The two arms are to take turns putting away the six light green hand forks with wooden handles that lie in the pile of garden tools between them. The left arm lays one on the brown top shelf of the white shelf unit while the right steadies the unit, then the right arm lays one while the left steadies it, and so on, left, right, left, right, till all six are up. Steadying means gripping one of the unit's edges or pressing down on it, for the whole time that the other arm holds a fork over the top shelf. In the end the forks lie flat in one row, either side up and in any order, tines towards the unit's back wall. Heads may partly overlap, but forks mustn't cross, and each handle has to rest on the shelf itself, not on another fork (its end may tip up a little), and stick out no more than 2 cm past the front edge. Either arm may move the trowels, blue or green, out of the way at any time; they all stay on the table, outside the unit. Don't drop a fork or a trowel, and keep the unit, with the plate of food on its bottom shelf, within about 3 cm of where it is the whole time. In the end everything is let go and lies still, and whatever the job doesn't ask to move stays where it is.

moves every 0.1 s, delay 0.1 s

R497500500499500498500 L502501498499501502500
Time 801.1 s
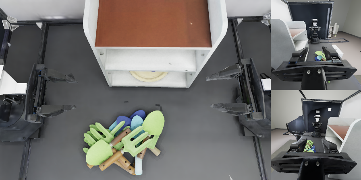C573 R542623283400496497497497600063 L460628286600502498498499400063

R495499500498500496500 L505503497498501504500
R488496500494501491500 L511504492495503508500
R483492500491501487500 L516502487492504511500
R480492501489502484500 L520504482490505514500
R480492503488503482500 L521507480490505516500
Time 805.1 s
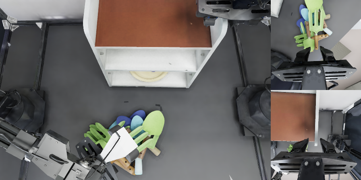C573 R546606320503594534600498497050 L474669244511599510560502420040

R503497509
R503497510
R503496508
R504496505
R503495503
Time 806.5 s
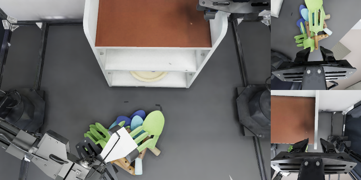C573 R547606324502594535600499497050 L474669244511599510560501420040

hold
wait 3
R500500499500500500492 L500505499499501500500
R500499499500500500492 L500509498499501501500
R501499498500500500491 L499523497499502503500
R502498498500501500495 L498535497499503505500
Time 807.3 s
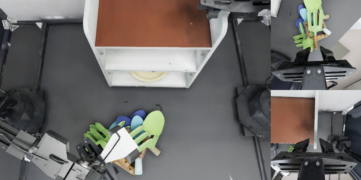C573 R547605324502594535600499497042 L475669243512599508560499420040

R502498498500501500492 L497541499499502505500
R502499497500501500494 L496541501500501505500
R502499496500501500493 L497533503501501504500
R501499496 L497528505501501503500
R500500496499500500492 L497519505501500503495
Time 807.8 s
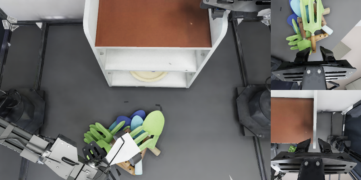C573 R548604324502594535600499496030 L475681241510599506557499418040

R500501497499500500494 L497514506501499503495
R500500497 L496511506502499503500
R500500498 L496510507502500503500
R499501498 L496510507502500503500
R499501498 L497510506
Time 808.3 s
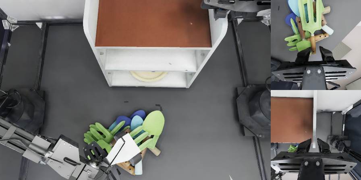C573 R548604323502594535600499496025 L475683241509599506557499418036

R499501498500500499493 L497508505501500502494
R500501499500500499493 L498505504501500501494
L500502501
hold
hold
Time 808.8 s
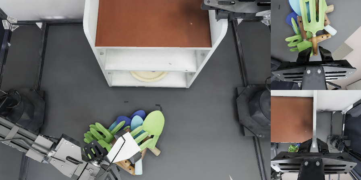C573 R548604323502594534600499496018 L474685243508599507558501418031

hold
R499500500500500500481 L499500500500500500469
R499501500500500500481 L499500500500500500469
R501500500500501500489 L500499500499500500480
R501500500500500499489 L500499500500500500480
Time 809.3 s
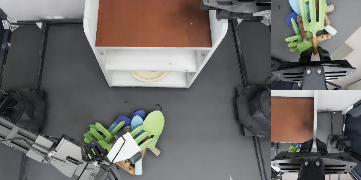C573 R547604323502594535600500497011 L474685243508599507558501418020

R501500500500500500489 L500499499500500500480
L500493500
L500487500
L500480499
L503473498
L504472497
L504474497498500497490
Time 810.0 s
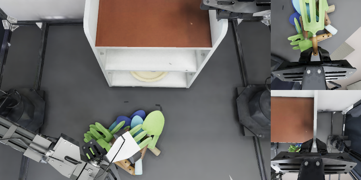C573 R547604323502594535600500497011 L473681243505600508558504418020

L503477497498500498490
L504481497
L504482498
L504483498
L504481499499500497490
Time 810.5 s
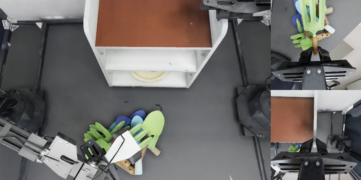C573 R547604323502594535600500497011 L473676243505600508558504419020

L505481498498500497490
L504484498498500497490
L504487498
L504490499
L504490499
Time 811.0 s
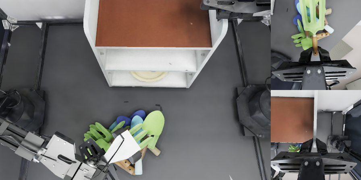C573 R547604323501594535600500497011 L473674243505600508558503419020

L504490498
L504490498
L503493499
L502496499
L501498500
hold
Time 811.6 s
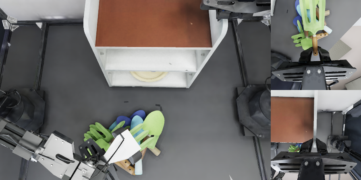C573 R547604323501594535600500497011 L474672243507600506558501419020

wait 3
L501495502500498500490
L501490504500496500490
L503477512500490499490
L505466518500484497490
L506456523500480497490
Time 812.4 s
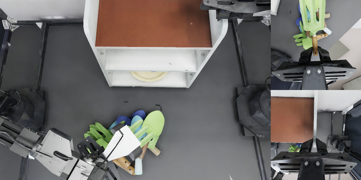C573 R547604323501594535600500497011 L475666245508599507564500423020

L507451526500479496490
L507449527500478496490
L508448527500477496490
L507449527501477497490
L507450527501477497490
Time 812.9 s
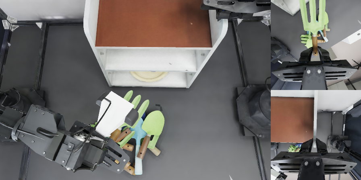C573 R547604323501594535600500497011 L478644255511599510585495448020

L507450526501478497490
L507452526501478497490
L508454529502477498490
L509457532503477499490
L507468535503481501490
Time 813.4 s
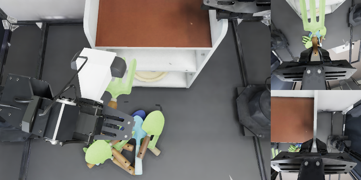C573 R547604323501594535600500497011 L482618268514598516598488482020

L505479537502486502490
L505485538502488503490
L504493526501492502490
L503501527501496503490
L503504531501498504490
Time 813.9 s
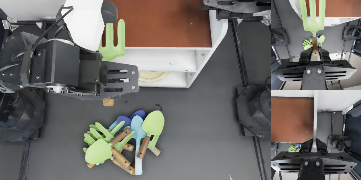C573 R547604323501594535600500497011 L483609282512597519599489498020

L502505539501497505490
L502506530501497504490
L502508529500498504490
L503509532500500505490
L502509540500499505490
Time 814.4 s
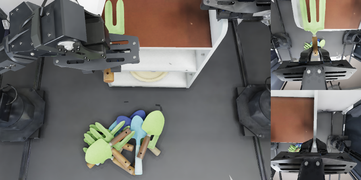C573 R547604323501594535600500497011 L483608295508598520600491500020

L503509531500498504490
L502509530500498504490
L503510531500500505490
L502509537500500505490
L502509531500499504490
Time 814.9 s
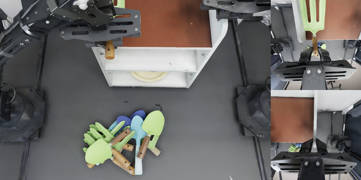C573 R547604323501594535600500497011 L482609310505598520600495500020

L501515524500499504490
L502519517500499503490
L502521515500500503490
L499517514499499503490
L498512511
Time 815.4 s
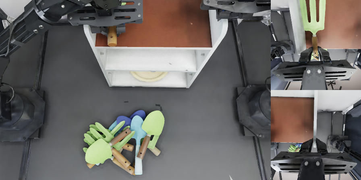C573 R547604323501594535600500497011 L482615320501598520600499502020

L498511508
L498511505
L498511503
L498511502500500502490
L498511503
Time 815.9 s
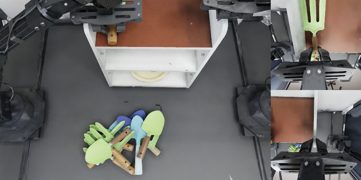C573 R547604323501594535600500497011 L482618323500598519600500502020

L499510501
L499506501
L498504501
L498504500
L499503500
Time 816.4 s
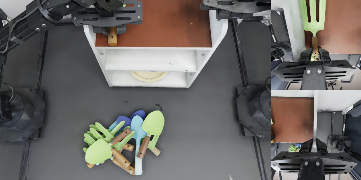C573 R547604323501594535600500497011 L482620323500598519600500502020

L499503500
L499503500
L499503500
L500503500
L500502501
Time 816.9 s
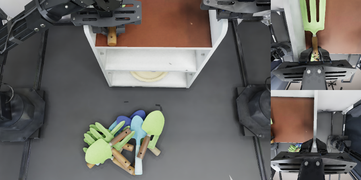C573 R547604323501594535600500497011 L482620323500598519600500501020

L500503501
L501503501
L501503500
L500503501
L500501500
L500499500
L500500499500500501514
L501500500500500500509
L501498500500500500507
L501498500
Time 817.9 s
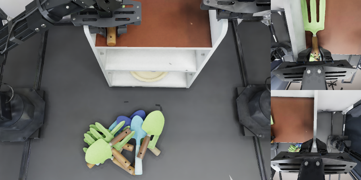C573 R547604323501594535600500497011 L481620323498598519600502502029

L501498500
L501497500
R500500501500500499527 L501496499
R500500501500500499527 L501497499
R499499494500500500521 L501497499
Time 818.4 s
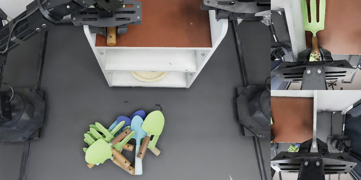C573 R548604323503594535600498496034 L481620323498598519600502502029

R497498488 L501496499
R497496475 L500495499
R497495464 L500494498
R497495465 L501495498
R493499465500495501500 L501494497
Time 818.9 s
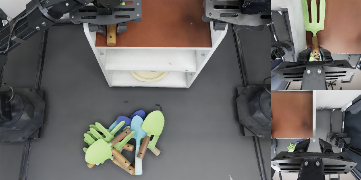C573 R548604314503594535600498496037 L481618323498598519600501503029

R489502465500491501500 L501494497
R486504462500489501500 L501493497
R481512464499484500500 L501490496
R476519469499480500500 L501488496
R472524475499478500500 L501486496501502499500
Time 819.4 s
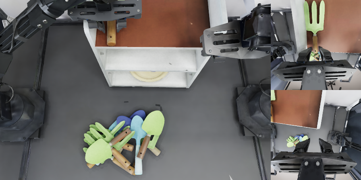C573 R542606298496594534599499514037 L481614323498598519600501504029

R471526479499477499500 L501486495502502498500
R472527483499477499500 L502487494503503497500
R471527484499476499500 L502487494504503496500
R471527484499476499500 L502486494505504496500
R471527483499477500500 L501483494505504496500
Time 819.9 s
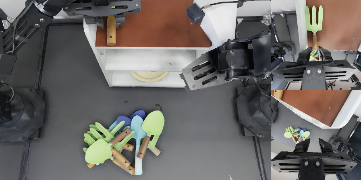C573 R533615292487594530590499544037 L482609322501597523600498502029

R472527483498477500500 L501482494506504496500
R472527483498477500500 L501484496506503496500
R472527483499477499500 L501488496506503497500
R472526483499477499500 L501488496506504497500
R473527482499477499500 L496486497506504498500
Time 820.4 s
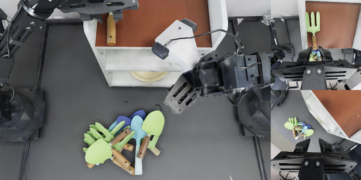C573 R521627285478595522567498575037 L482603322507595531600493498029

R472527482499477500500 L491483499506503498500
R473526482499477500500 L485484500504502500506
R473526482498477500500 L482488501501501501506
R473526482498477499500 L480493503499500503508
R473526483499477499500 L478495505499499503505
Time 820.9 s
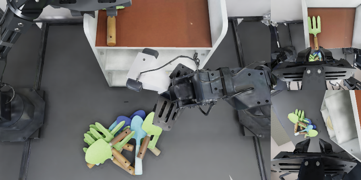C573 R510639279474596512536498593037 L478599323507593535600494496036

R472524484499477500500 L478498506499499504507
R472522484498478501500 L478500505499500504505
R470520484498478501500 L482504504499500503505
R470519484498478501500 L485508503
R470519484498478502500 L490511501499500502500
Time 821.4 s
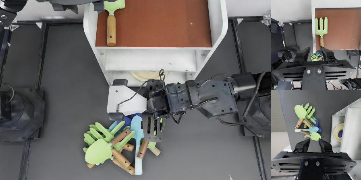C573 R502650273475597504504497600037 L470600325501594534600499498044

R470520485498479502500 L495512500
R470518485498479502500 L497513499
R470519486498479501500 L498512499
R472516487498480502500 L498510499
R474513488498483502500 L499508499
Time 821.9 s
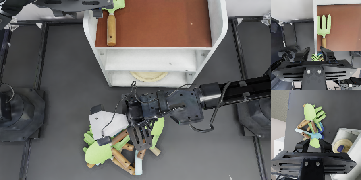C573 R490662266478597494467499594037 L468605326500594533600501498045

R478509490498487502500 L498505499
R481506491498489502500 L498503499
R484504493499491502500 L499502499
R486502494498493502500 L499502499
R488500495498494502500 L498502499
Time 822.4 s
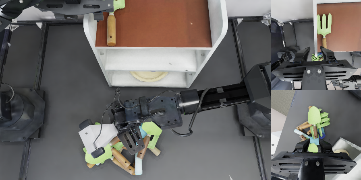C573 R485667263481598490452499588037 L468607326500594533600501498045

R488499495498494503500 L499501499
R489497495498496503500 L498500499
R490497496498496503500 L498502499
R490497496499495502500 L498501499
R491496496499496502500
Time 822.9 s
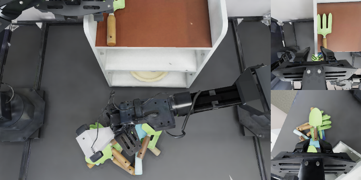C573 R482670261482598489444499583037 L468607325500594533600501498045

R493495496498498502500
R493493497498499503500
R494492497498499503500
R494493498498499503500
R494493497498499503500
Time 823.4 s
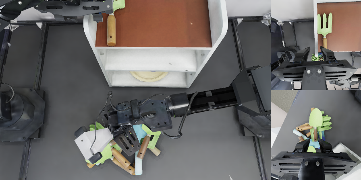C573 R482670261482598488443500582037 L468607325500594533600501498045

R495494498
R497496499
R499498500
hold
R499499502
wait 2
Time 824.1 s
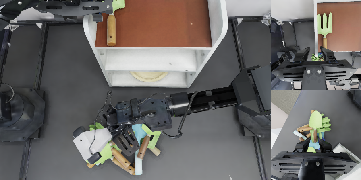C573 R481669261480597487443500582037 L468607325500594533600501498045

R500498499
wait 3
R499505499
R498511499 L501500500
R496525498499499501500 L502498500500500501493
R496540497499499501500 L503497499499501501493
R499537498 L504498500500501501495
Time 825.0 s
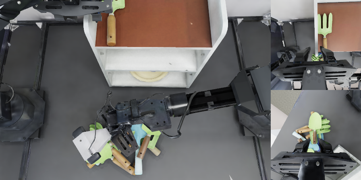C573 R479672260477596486442499581037 L468607325500594533600501498041

R500535498 L504499500500501501494
R501534498 L505498500500501500494
R502534497 L505498500500501500494
R502529498 L505499499
R503520499 L505500499500501501492
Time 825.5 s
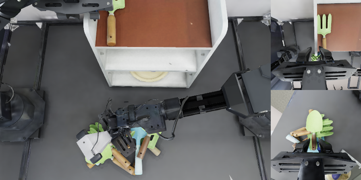C573 R477685260476596485442498582037 L468606325500594533600500499030

R504513499 L504501500500501501493
R504510499 L503501499
R505510499 L503501500
R504509499 L503500500
R504508499 L503500500
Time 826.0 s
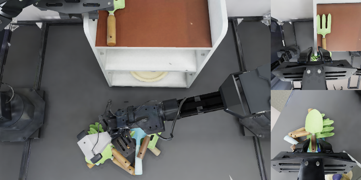C573 R477687260477596485442498582037 L469605325500594533600501498024

R504507499500499498492 L502501500500501501494
R503504499500499499492 L501500500500500500494
R502502500500500499495
hold
hold
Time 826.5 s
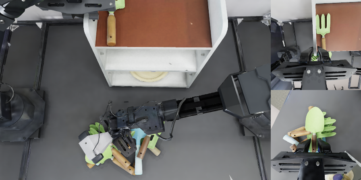C573 R478688260478596485442499581030 L469606325500594533600501498019

hold
R500499499500500500470 L500500500500500500481
R500499499500500500470 L500500499500500500481
R499499499500500500481 L500500499500500500489
R499500500500500500481 L500500500500500500489
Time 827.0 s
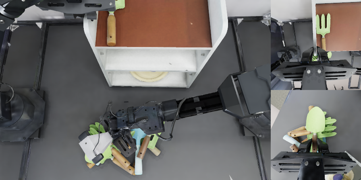C573 R478689260479597485442500581019 L469606325500594533600501498011

R499499500500500501481 L500500500500500500489
R499493500
R499487500
R499479500
R498473499
R498472500
R497471498
R496470499499500503490
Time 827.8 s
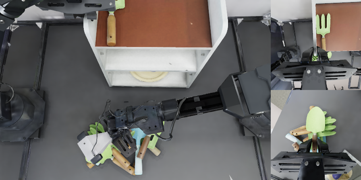C573 R479685260481597486442501581019 L469606325500594533600501498011

R497474499499500503490
R497475500500500504490
R497476500500500504490
R497475499499500504490
R497475499499500503490
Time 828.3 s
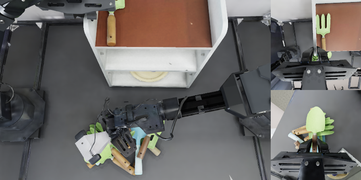C573 R479681260481597486441501581019 L469606325500594533600501498011

R497477499499500503490
R497480500499501504490
R497483499499501504490
R498484500499501503490
R498485500
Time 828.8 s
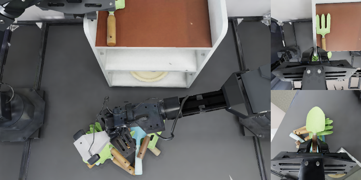C573 R478679259481597486441501581019 L469606325500594533600501498011

R498485500500500503490
R498487500
R498492500
R499496499
hold
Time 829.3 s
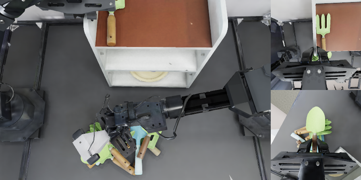C573 R478675259479597485442499581019 L469606325500594533600501498011

hold
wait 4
R506501501500499500490
R511501501500497500490
R526504503500494499490
R537506503500491498490
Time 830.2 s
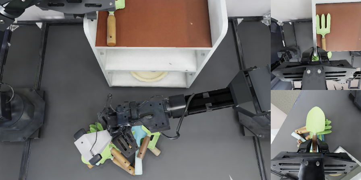C573 R480674259478596485440499580019 L469606325500594533600501498011

R532506503500493499490
R534506504500493499490
R538508504500491498490
R543509505500490498490
R544509505501490498490
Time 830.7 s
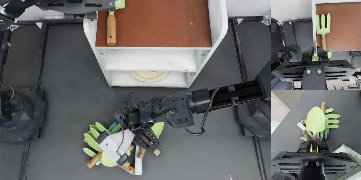C573 R495673260480596482430498571019 L469606325500594533600501498011

R545510506501490498490
R544511506501490497490
R545512505500490497490
R545513505500490497490
R545514506501491497490
